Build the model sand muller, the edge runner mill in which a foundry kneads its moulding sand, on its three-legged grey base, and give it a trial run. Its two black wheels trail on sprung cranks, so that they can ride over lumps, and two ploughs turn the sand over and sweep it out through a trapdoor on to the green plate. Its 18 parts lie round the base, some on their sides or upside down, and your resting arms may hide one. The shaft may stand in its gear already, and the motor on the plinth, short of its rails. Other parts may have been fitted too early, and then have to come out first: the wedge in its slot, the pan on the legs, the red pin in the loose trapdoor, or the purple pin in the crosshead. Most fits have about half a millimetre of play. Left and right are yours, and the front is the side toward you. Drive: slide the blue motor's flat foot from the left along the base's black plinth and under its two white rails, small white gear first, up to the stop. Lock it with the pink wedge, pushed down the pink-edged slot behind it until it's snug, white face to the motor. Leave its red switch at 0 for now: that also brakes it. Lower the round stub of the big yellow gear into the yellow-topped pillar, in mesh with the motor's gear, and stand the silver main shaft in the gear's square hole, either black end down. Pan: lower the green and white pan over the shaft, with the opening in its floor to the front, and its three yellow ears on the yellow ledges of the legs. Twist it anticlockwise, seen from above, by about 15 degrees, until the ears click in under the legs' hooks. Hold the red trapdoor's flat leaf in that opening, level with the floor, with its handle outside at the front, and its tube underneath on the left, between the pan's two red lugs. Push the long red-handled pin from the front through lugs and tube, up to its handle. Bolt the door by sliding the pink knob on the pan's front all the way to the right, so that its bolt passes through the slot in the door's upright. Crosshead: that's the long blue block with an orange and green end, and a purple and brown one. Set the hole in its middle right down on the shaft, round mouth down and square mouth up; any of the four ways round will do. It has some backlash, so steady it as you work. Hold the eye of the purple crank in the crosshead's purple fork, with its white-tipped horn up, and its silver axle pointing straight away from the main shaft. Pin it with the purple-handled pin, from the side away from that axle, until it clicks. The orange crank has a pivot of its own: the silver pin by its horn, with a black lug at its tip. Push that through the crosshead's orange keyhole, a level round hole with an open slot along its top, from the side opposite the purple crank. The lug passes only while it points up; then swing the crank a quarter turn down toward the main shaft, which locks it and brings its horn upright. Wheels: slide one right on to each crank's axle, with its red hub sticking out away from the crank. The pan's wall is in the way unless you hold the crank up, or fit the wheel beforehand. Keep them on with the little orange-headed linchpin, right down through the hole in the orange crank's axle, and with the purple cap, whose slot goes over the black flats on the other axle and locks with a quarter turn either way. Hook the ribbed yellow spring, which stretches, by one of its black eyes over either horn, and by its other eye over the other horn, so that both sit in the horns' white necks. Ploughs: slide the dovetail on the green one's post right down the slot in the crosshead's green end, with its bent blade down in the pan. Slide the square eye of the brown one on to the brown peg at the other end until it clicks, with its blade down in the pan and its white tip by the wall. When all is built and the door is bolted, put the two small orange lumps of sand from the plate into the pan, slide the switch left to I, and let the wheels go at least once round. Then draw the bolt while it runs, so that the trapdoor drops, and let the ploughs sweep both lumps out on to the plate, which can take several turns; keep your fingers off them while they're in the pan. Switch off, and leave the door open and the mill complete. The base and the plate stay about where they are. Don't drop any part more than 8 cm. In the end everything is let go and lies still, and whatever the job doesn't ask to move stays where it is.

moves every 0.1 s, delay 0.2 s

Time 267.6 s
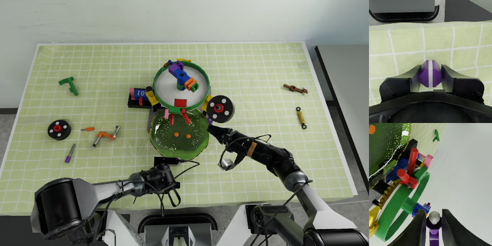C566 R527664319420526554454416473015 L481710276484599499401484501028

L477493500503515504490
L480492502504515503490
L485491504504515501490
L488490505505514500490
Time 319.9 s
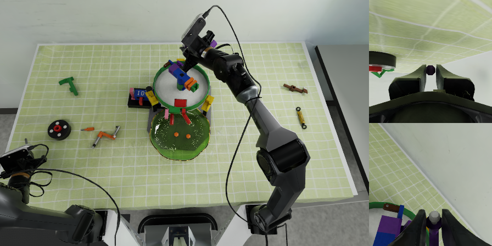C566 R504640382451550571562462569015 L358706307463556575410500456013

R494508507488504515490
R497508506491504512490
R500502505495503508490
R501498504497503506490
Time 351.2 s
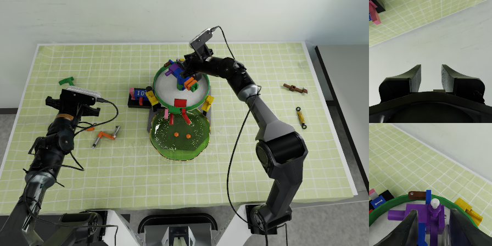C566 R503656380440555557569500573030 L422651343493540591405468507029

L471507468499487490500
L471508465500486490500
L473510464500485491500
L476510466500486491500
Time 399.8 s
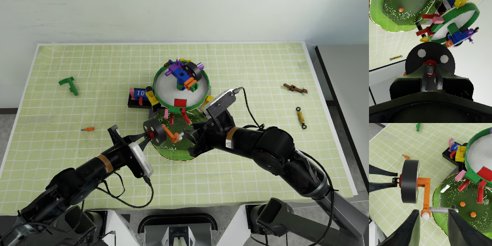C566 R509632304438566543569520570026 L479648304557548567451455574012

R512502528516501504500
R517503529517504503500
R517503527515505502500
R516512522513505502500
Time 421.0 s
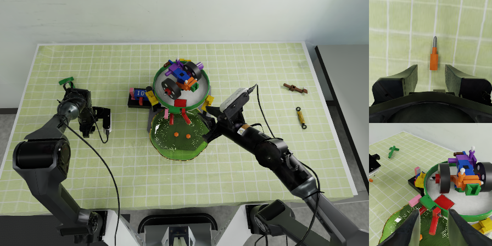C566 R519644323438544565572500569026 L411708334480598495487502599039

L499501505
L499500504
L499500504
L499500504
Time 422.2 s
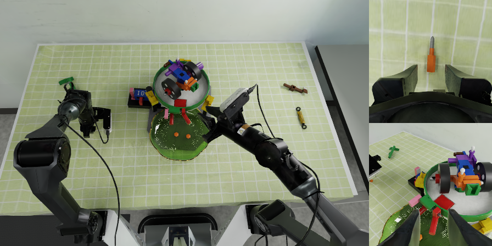C566 R519644323438544565572500569026 L411710336481598497487500599039

L498507500
L498507500
L498507500
L498506500
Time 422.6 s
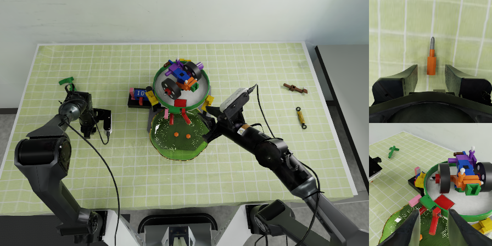C566 R519644323438544565572500569026 L411712335481598497487500599039

L498504500
L498502500
L499500500
hold
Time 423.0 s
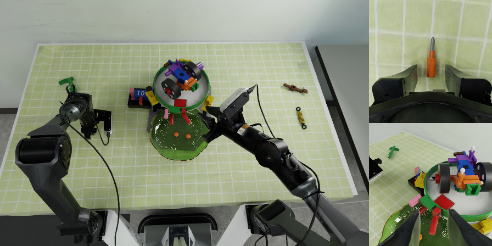C566 R519644323438544565572500569026 L410714335481598497487500599039

hold
L499500500500499500461
L500500500500500500461
L500500500500500500477
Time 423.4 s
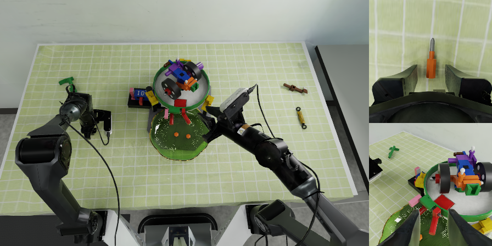C566 R519644323438544565572500569026 L410714335481598497487500599032

L500500500500500500489
L500500500500500500489
L500500500500500500489
hold
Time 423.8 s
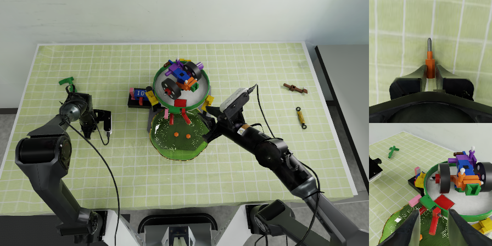C566 R519644323438544565572500569026 L410714335481598497486500599012

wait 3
L500484500
L500468500
L504459508505497501490
L508454516510495501490
L513463524516491500490
L519472529520490500490
L522478532523489498490
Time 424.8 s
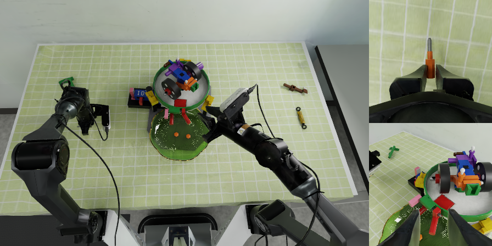C566 R519644323438544565572500569026 L410704338480598501482495598012

L524479535525490497490
L526479532525490495490
L528478530525490493490
L531476529524491491490
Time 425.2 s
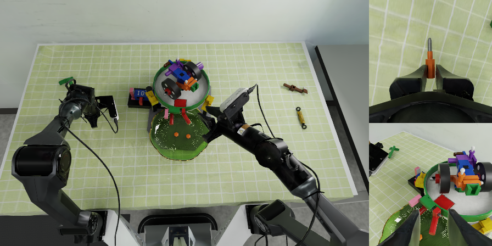C566 R519644323438544565572500569026 L417699347479596520470474592012

L532475529524492489490
L535473527523493487490
L536472525523493486490
L539471522522494484490
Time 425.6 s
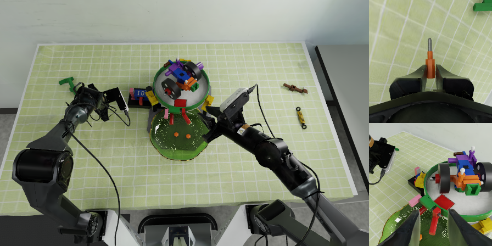C566 R519644323438544565572500569026 L425695356483590541458456579012

L540470520521495483490
L542468517520496481490
L543467515519497480490
L531473510514498486490
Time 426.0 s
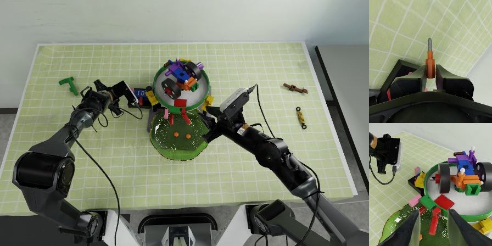C566 R519644323438544565572500569026 L437689363492581558445448565012

L531473507513499485490
L534471506513500483490
L529474505511500486490
L532471503511500484490
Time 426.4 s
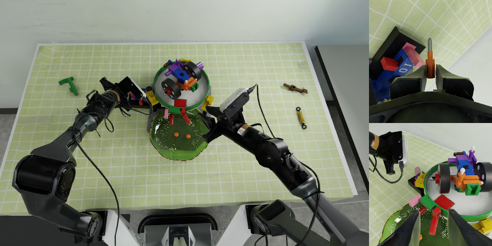C566 R519644323438544565572500569026 L447684367502572569435449555012

L536469501512500480490
L530473501510501484490
L533470499510502483490
L536468497509502480490
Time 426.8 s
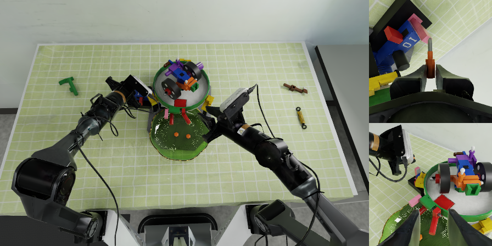C566 R519644323438544565572500569026 L456679368513564576426454550012

L530472497508502483490
L532470495507503481490
L535467492507504479490
L530471493506504482490
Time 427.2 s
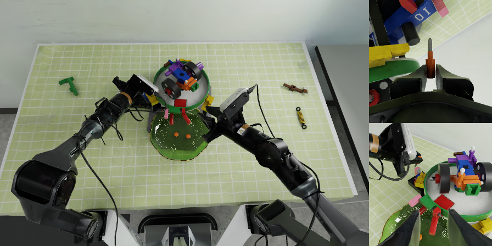C566 R519644323438544565572500569026 L466674368523555580420464548012

L532469490506505481490
L532468488506506481490
L529471489505505483490
L527472488504505484490
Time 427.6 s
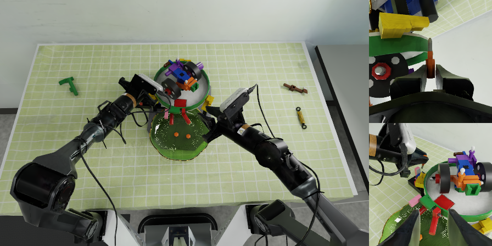C566 R519644323438544565572500569026 L475668366535546582416477549012

L523474488504505486490
L521475488503505487490
L519476490503505489490
L516478491503504490490
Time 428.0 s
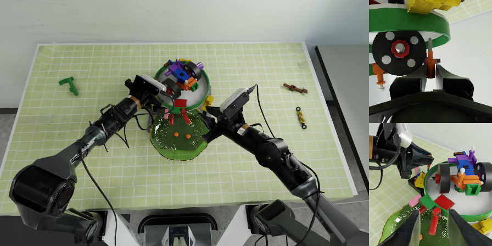C566 R519644323438544565572500569026 L482664363544538581415489552012

L512481493504503493490
L511484493503503493490
L511485493503502493490
L511486493503502492490
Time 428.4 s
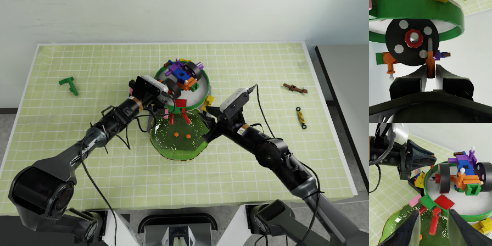C566 R519644323438544565572500569026 L486661361550534580416495555012

L511486492503503492490
L510486493503503493490
L508487495503502495490
L506487497503501496490
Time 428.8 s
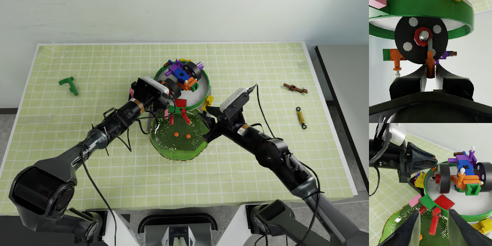C566 R519644323438544565572500569026 L489661359553531579417499556012

L505488498502501497490
L504488498502501497490
L503488498502501497490
L503489498503501498490
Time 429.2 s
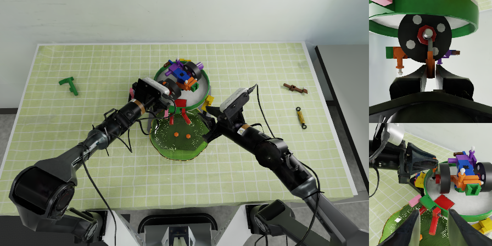C566 R519644323438544565572500569026 L490661359554530579418501557012

L503489498503501498490
L502491499
L502493499
L502495499
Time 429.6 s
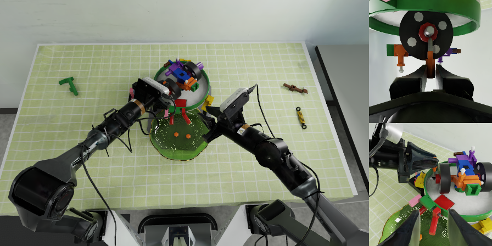C566 R519644323438544565572500569026 L490659359555529579418502557012

L501498500
hold
L498500501
hold
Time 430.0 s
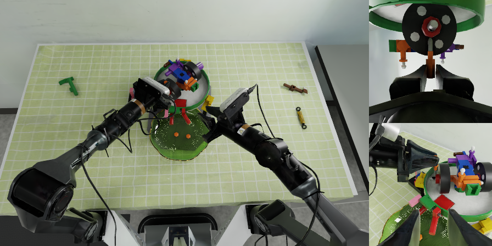C566 R519644323438544565572500569026 L491658358556527578418501558012

hold
L498503501499499501490
L497505501
L497506501498500502490
L496508501497500502490
L497508501497500502490
L497507501497499502490
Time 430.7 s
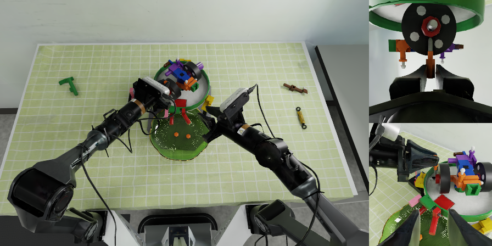C566 R519644323438544565572500569026 L491658358556527578418502558012

L497506502
L497505502
L497504502
L498503502
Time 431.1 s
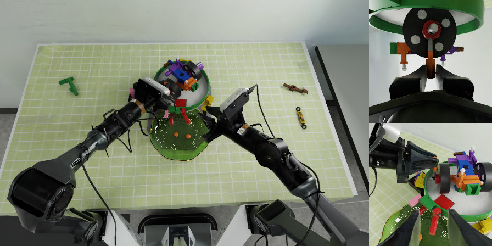C566 R519644323438544565572500569026 L491659358556529578419501558012

L498503502
L498503501
L499502501
L500502500
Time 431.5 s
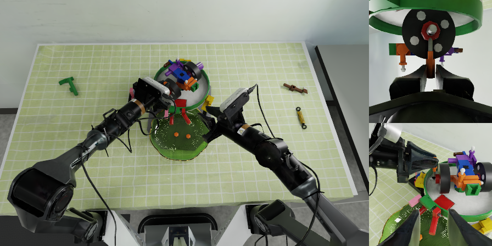C566 R519644323438544565572500569026 L490659358555530578418502557012

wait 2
L500503500
L500505501
L500506501499500501490
L499508501
L499509501
L500511500
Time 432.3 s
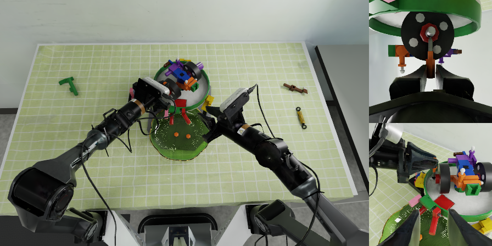C566 R519644323438544565572500569026 L490660358555530578418502557012

L500512500
L501513499
L501512499
L501513498499500501490
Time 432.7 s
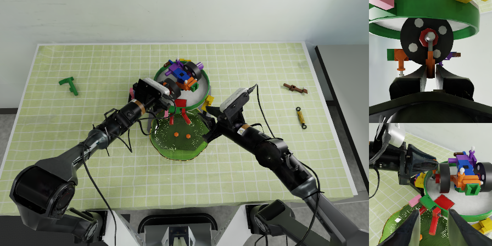C566 R519644323438544565572500569026 L490662359555531578418501557012

L501516498
L500517498
L500517498497500501490
L500514498
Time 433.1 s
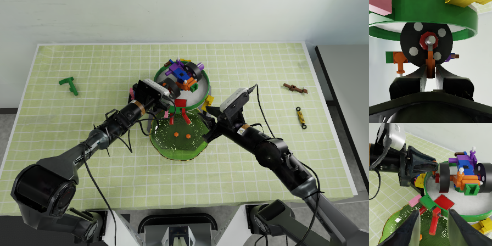C566 R519644323438544565572500569026 L489664359554531578418501557012

L500512498498500501490
L499513497497500501490
L498515497496500502490
L498517497496500502490
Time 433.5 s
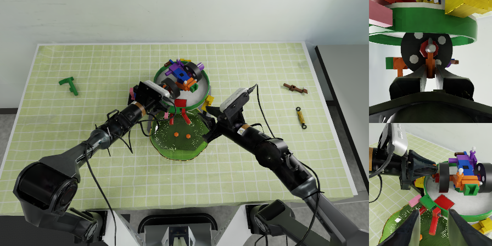C566 R519644323438544565572500569026 L489666359554532578418501557012

L498516497496500502490
L499516497497500502490
L499516497497500502490
L499516497497500503490
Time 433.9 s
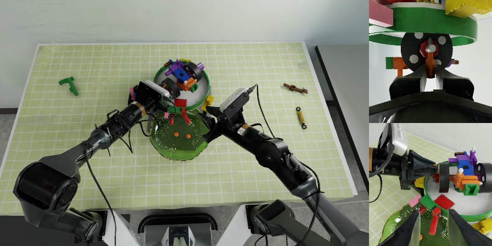C566 R519644323438544565572500569026 L490666359554532578418501557012

L499516497497500502490
L498516497497500502490
L498515497497499502490
L498514498496499502490
L498513498496499502490
L498512498496500502490
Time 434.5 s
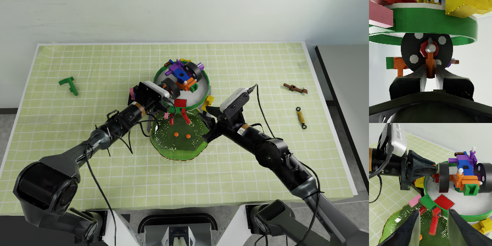C566 R519644323438544565572500569026 L489666359554531578418501557012

L500500500500500500490
hold
hold
hold
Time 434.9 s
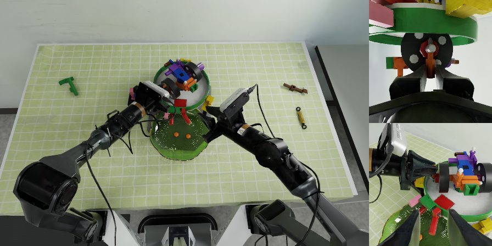C566 R519644323438544565572500569026 L489666359554531578418501557012

L500502500500500501516
L500501499500500501517
L500501499500500500512
L502488501503501498500
L504480502504501497500
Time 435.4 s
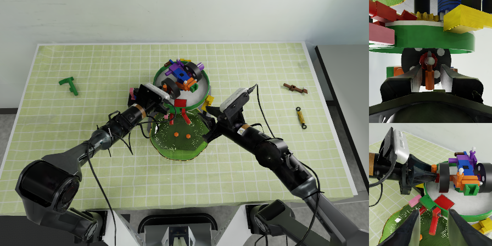C566 R519644323438544565572500569026 L489671358553536577417501556027

L504481502504501497500
L503482502504501497500
L503486501503501498500
L502490500503501498500
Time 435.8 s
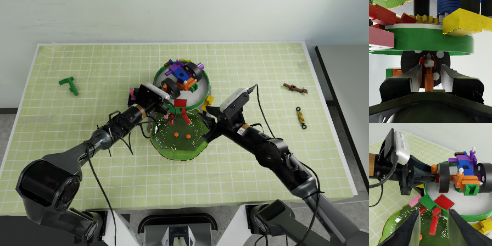C566 R519644323438544565572500569026 L489670358553536577417501556027

L501495500
hold
hold
hold
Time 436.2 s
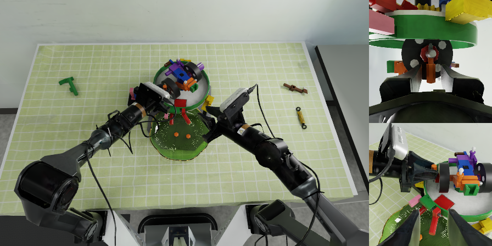C566 R519644323438544565572500569026 L490667359554533577418501557027

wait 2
R510503512501505499500 L495499495
R520506523502510497500 L490496489
R527508532503513495500 L487494485
R520508525502509496500 L490497489
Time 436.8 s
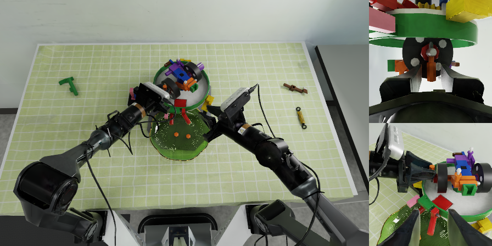C566 R521644324440544567574499567026 L489667358554532578418501557028

R521508524502509496500 L486497492499497501500
R525507526502510495500 L480497493499495501500
R530508531503512495500 L473496493500493502500
R522507524502509496500 L478500496499494502500
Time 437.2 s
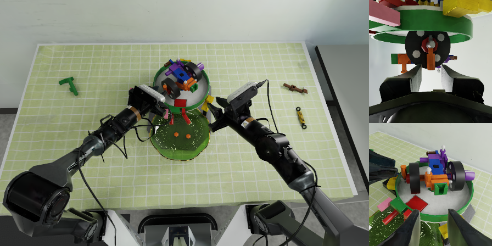C566 R528646333450544575581494558026 L486663354554531578418500557028

R523505523503509496500 L472500498499491503500
R527505524503510496500 L464500498498488504500
R533506528503512495500 L456498498498486505500
R524505521502508496500 L467501499498490504500
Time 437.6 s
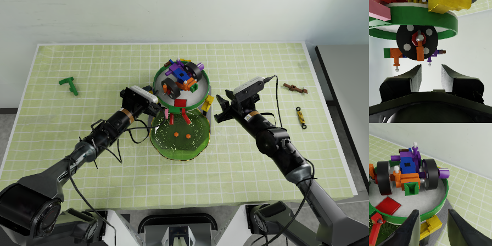C566 R537647341461544581587488548026 L478660352548530583414498551028

R525504520503508496515 L467503496497490503500
R529504522503508495515 L462504492496488503500
R535505526504510495508 L456504490496486504500
R525504519503507496500 L467505493496490504500
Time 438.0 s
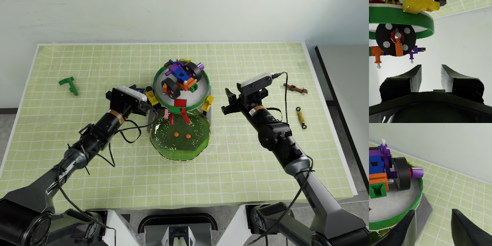C566 R546649349472543586591483538037 L467657351537531588409494540028

R526504518503507496500 L468506489495491503500
R531504519503508495500 L465507484494490502500
R537505522504509494500 L460508480494489503500
R527504516503506495500 L471509485495492502500
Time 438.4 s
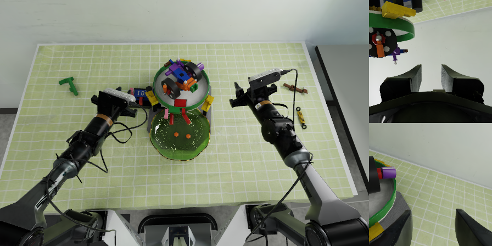C566 R555650355482540590594479528041 L455656348525533591405492529028

R527504515503505495500 L474511482494492501500
R532505516503506495500 L472512477493492501500
R539506518503507495500 L468513471492491501500
R527505513502505497500 L477512478493494501500
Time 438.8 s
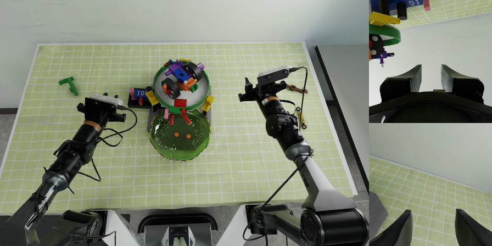C566 R566651361492538592594473519041 L445656342515536592402491520028

R527506512502504497500 L482513475493495499500
R532507513503504496500 L484515469493496498500
R539508515503505496500 L483517463492496497500
R527506511502504497500 L487515473493497498500
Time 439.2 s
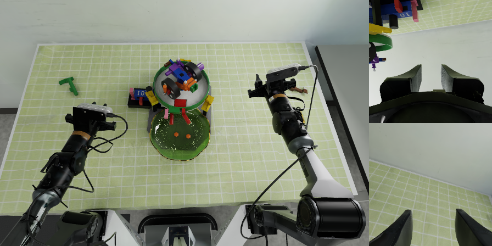C566 R577653366500536593594468512041 L437657333508540591401491513028

R527507509502503497500 L494513473495500497500
R532509508502503497500 L499512470497502495500
R539512509502503497500 L501512465498503494500
R527510507501502498500 L501511475498503495500
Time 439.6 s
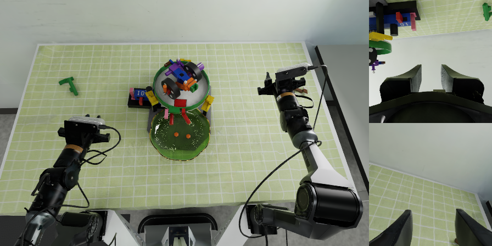C566 R588655369507533594593464506041 L434659323506542590401494510028

R526512505 L502510487497503497500
R530514504501501499500 L502508495497503499500
R537517504501501499500 L503506498497503499500
R526513503 L503506498498502499500
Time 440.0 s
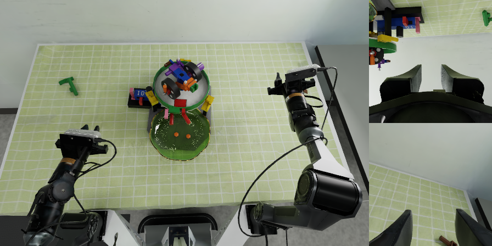C566 R599659371511531594592462502041 L434660316509542591401498511028

R525515500500500501500 L504506498498502499500
R527519498499499501500 L502505499
R533523496498499502500 L502504499
R523519497 L501502500
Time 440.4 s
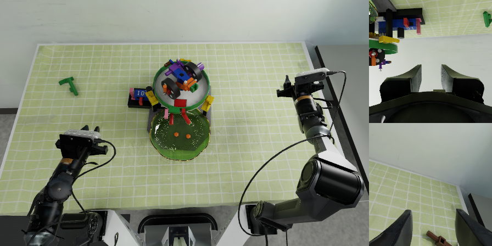C566 R609664372512531594592461501041 L434661316510542590401499512028

R521520495498499503500
R523523492498498504500
R528528489498498505500
R519522492498499504500
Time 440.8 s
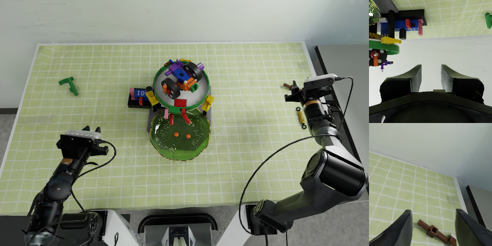C566 R618670370511533594593463502041 L435662316511543590401499513028

R516522490498498505500
R518525486497498507500
R522530482496497509500
R515524487497498507500
